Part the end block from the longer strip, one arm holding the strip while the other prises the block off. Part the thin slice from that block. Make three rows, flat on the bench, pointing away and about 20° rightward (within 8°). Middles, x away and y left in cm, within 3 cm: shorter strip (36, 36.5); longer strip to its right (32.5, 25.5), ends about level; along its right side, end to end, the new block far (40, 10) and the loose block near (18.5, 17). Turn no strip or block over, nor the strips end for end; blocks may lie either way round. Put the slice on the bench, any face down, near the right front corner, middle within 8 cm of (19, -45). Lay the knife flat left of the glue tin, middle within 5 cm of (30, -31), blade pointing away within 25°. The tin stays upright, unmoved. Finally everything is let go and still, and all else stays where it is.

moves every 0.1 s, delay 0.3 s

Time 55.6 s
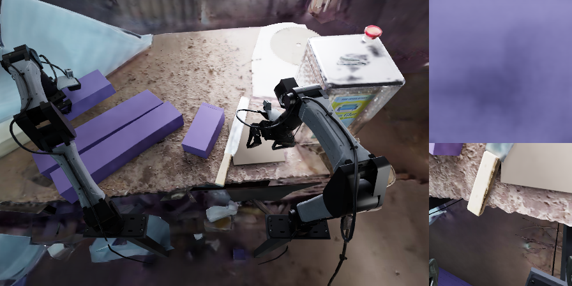C560 R536677349461592493591540514098 L350692398491599509568513427093

L554494453506493504490
L553496454506493504490
L554499452504492503490
L556501449503492503490
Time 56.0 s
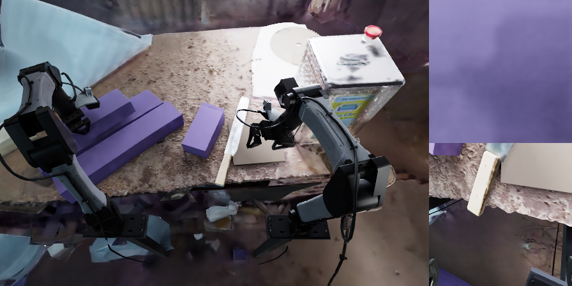C560 R536677349461592493591540514098 L375691374497600501569503428093

L556501447502492502490
L556501445501491502490
L556501443500490501490
L553504443499489501490
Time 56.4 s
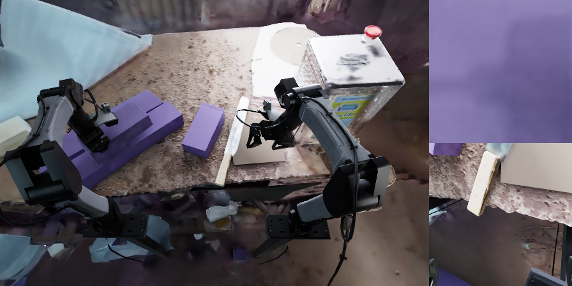C560 R536677349461592493591540514098 L395690356494600505571507430093

L549506443497487501490
L533519457496486502490
L519531470496486502490
L503542485497486503490
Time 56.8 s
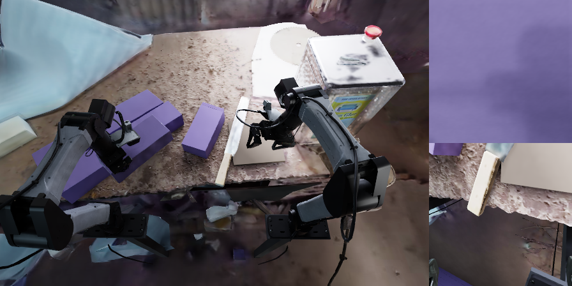C560 R536677349461592493591540514098 L416690339495599509570510430093

L499545498500490503490
L498542512503493502490
L497539521505494501490
L492525533505493501490
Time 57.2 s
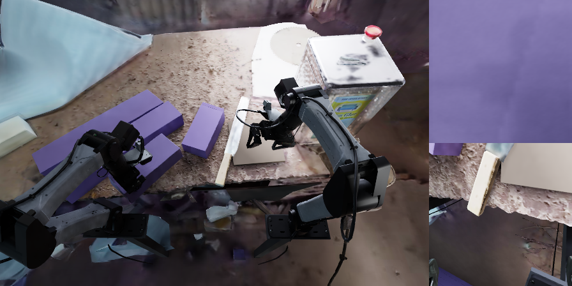C560 R536677349461592493591540514098 L424700326494600501575505434093

L487513543505491501490
L484503549505491501490
L484498550505492501490
L483496550505492502490
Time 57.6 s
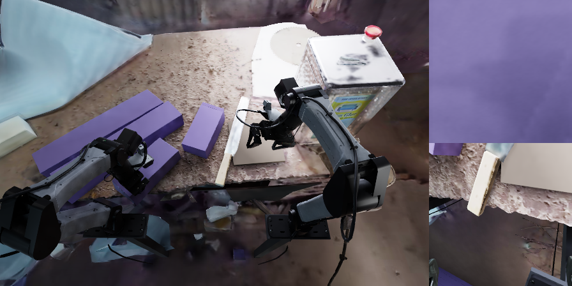C560 R536677349461592493591540514098 L422712329494600500581505441093

L482496550504492502490
L481497550504492502490
L480498549503492502490
L480498548503491502490
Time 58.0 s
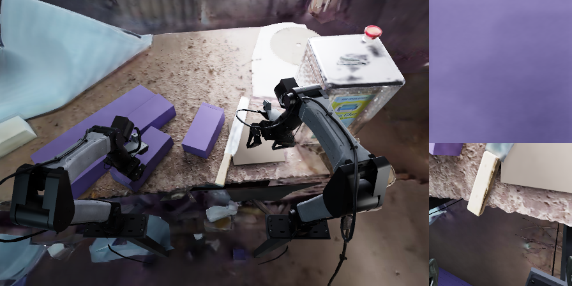C560 R536677349461592493591540514098 L417713341494600500586505450092

L480498548503491502490
L479499547503490502490
L479499546502490502490
L481500540502490502490
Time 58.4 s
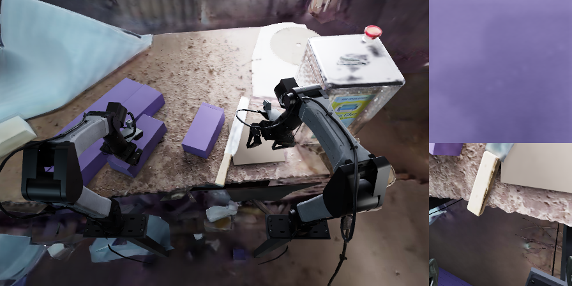C560 R536677349461592493591540514098 L412712355494600500591506458092

L484500534501491502490
L487501511500494502490
L489502494500496502490
L490502478499498502490
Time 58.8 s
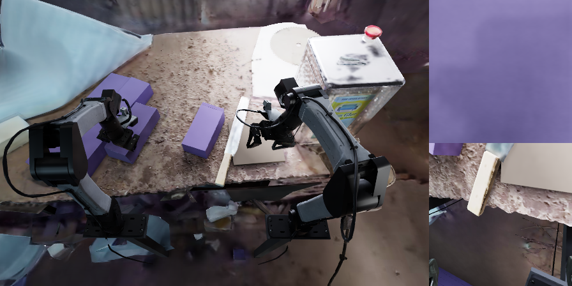C560 R536677349461592493591540514098 L407712368494600502594506466092

L489501469
L489498468500500502490
L490498468501502502490
L491500468501503502490
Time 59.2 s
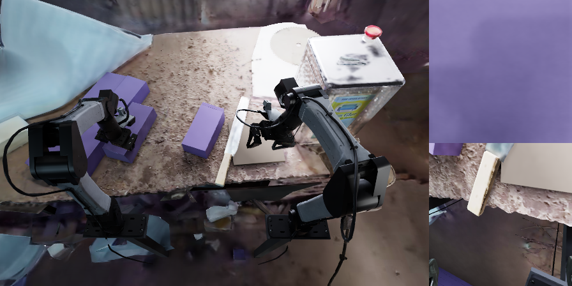C560 R536677349461592493591540514098 L405712365494600501595506469092

L491501468500503502490
L491501469500503502490
L492501470500503502490
L493501471500503502490
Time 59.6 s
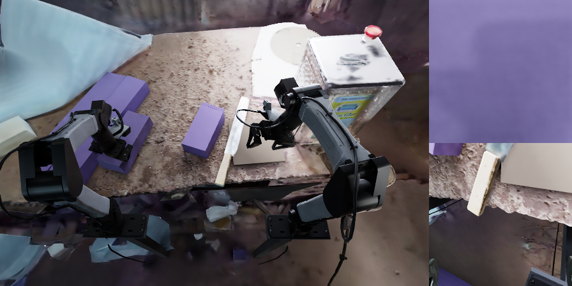C560 R536677349461592493591540514098 L403712354494600502595507470092

L494501472499502502490
L495503474498502502490
L496504475497502502490
L496507482497502501490
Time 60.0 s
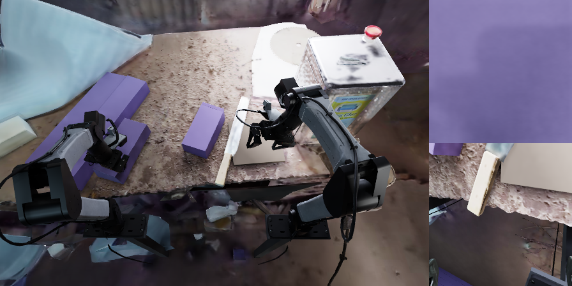C560 R536677349461592493591540514098 L401712345493600504595508468092

L496509488497501501490
L496507494497501501490
L497505497
L497503499
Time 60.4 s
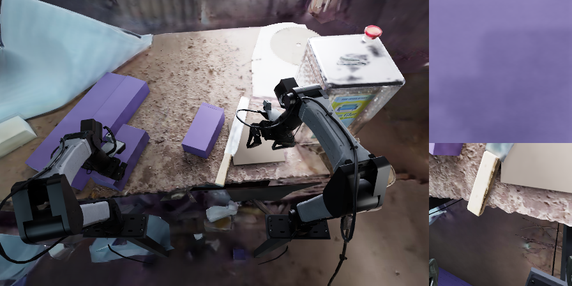C560 R536677349461592493591540514098 L401713338493600504594508468092

L497503499
L497503499
L497503499
L497503499
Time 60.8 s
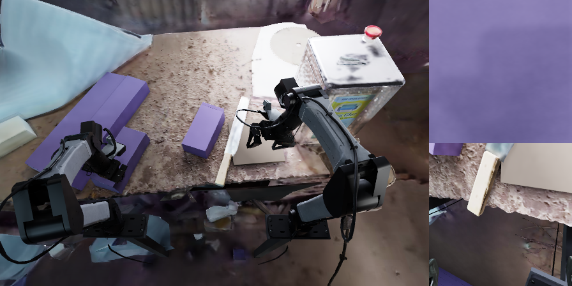C560 R536677349461592493591540514098 L401713337493600503594508467092

L498502499
L498501499
L498501499
L498501499
hold
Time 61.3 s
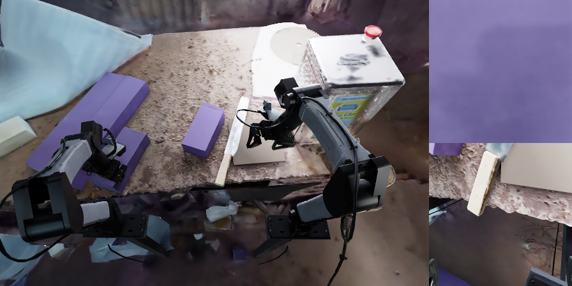C560 R536677349461592493591540514098 L401714337493600502594507466092

hold
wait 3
L499498499498499497514
L499496499497499494507
L499493500495500487506
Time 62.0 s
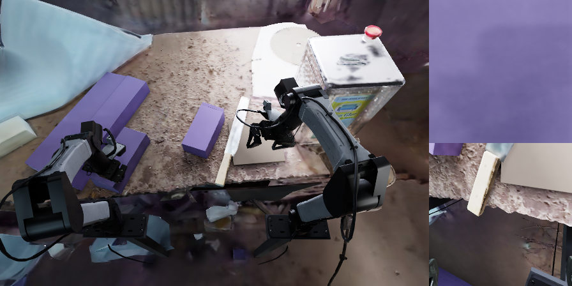C560 R536677349461592493591540514098 L401714337493600502594507466092

L502488502495501481500
L506483503497502483500
L512478503499504487500
L515476502501504490500
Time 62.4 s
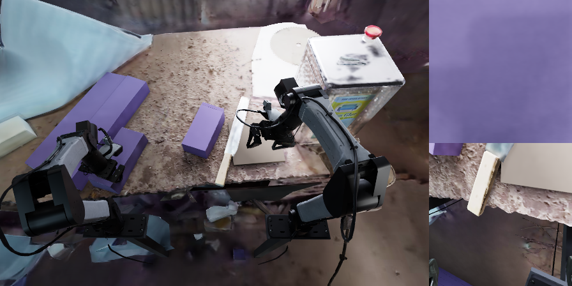C560 R536677349461592493591540514098 L398714336497600497595502469098

L514476501501503492500
L513480501501502493500
L512484502502501494500
L512488502502501494500
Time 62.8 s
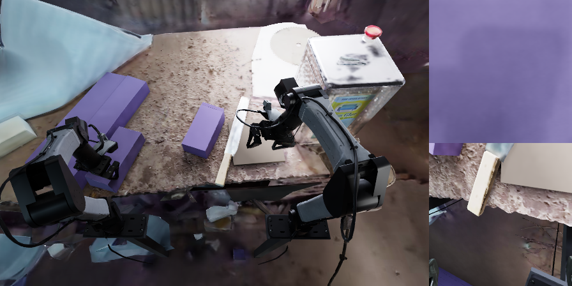C560 R536677349461592493591540514098 L397711337504600494595494468098

L512490503503501494500
L511490504503501494500
L511490504503501494500
L510491504503501495500
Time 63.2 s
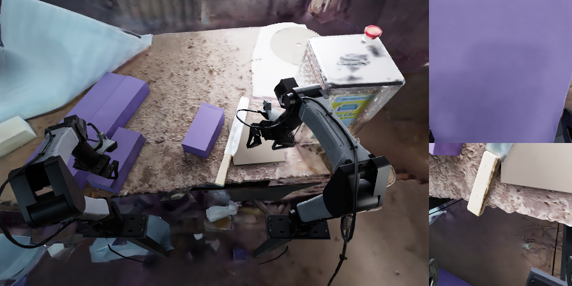C560 R536677349461592493591540514098 L397709336505600493594493468098

L507494503502500497500
L504498501
L502500500
hold
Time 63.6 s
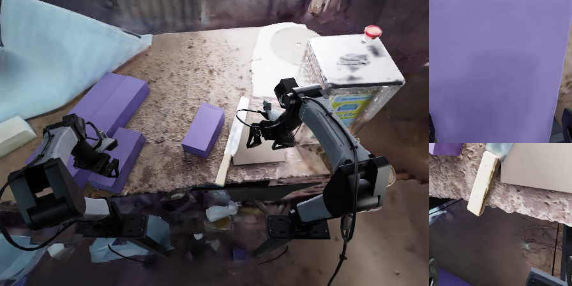C560 R536677349461592493591540514098 L399707337509599495594490468098

hold
hold
hold
hold
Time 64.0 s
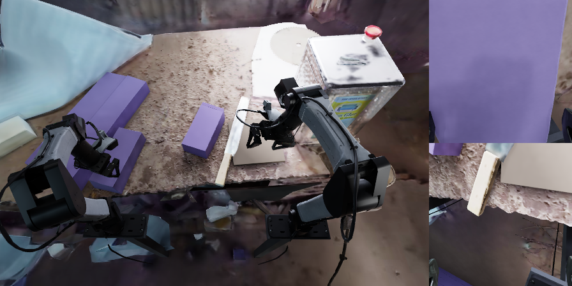C560 R536677349461592493591540514098 L400706337510599495594489467098

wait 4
L499494500
L499488500
L500480501
L502475501
L518479506
L533484511498500499500
L552487520498500498500
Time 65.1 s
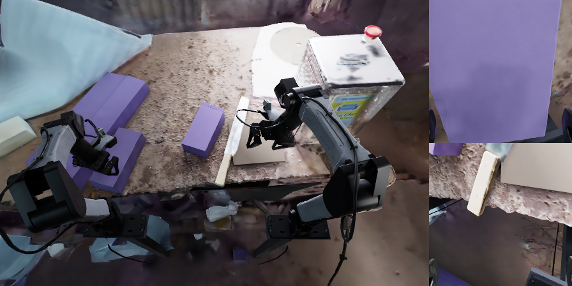C560 R536677349461592493591540514098 L400703338510599497594490467098

L561488527498497497500
L567490533498494497500
L569492536497492498500
L570496539498491498500
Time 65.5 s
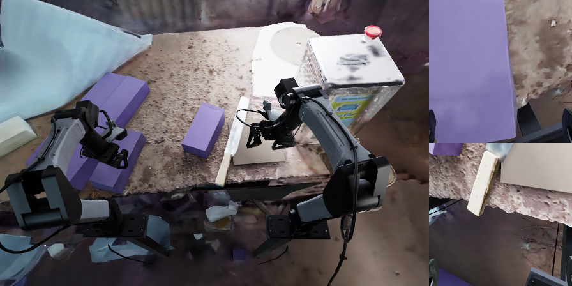C560 R536677349461592493591540514098 L411696343509600498591491461098

L570498542500491498500
L570503542500491499500
L571505543501492499500
L570509543501493499500
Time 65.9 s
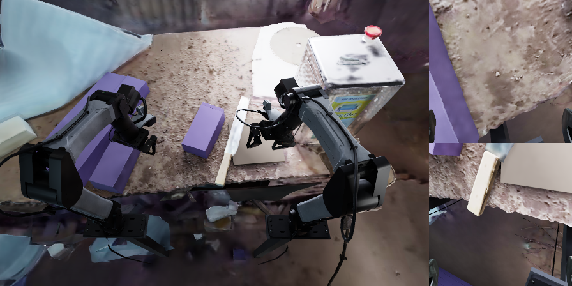C560 R536677349461592493591540514098 L435693355512599496591488459098

L568512542501494499500
L559512537500494499500
L551512532500495499500
L535511522499496500500
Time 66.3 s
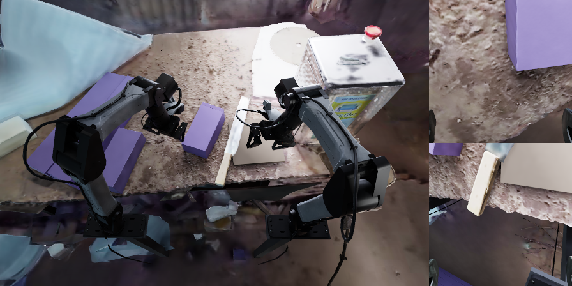C560 R536677349461592493591540514098 L460694367513599497591487461098

L523510515499497501500
L509509507498497502500
L502509503498498503500
L499509501498499503500
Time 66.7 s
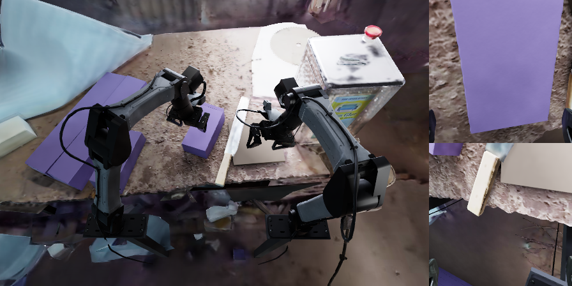C560 R536677349461592493591540514098 L477695378516599500592485463098

L499509502498499503500
L499509503
L499510503
L498509502
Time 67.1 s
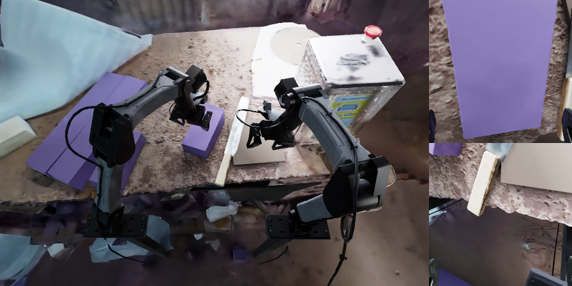C560 R536677349461592493591540514098 L479695378516599499592484465098

L498505501
L498502501
L499500501
hold
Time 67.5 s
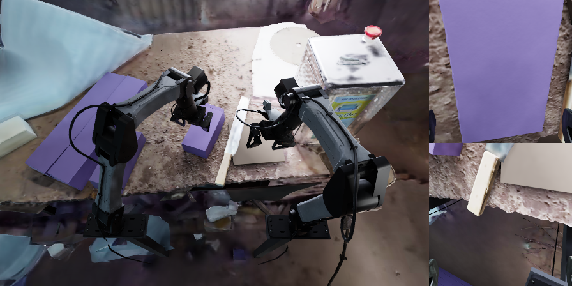C560 R536677349461592493591540514098 L479698378515599497593485466098

L500504498500501499500
L501509496
L501515496
L501518496
L503516499
L503514501502500497500
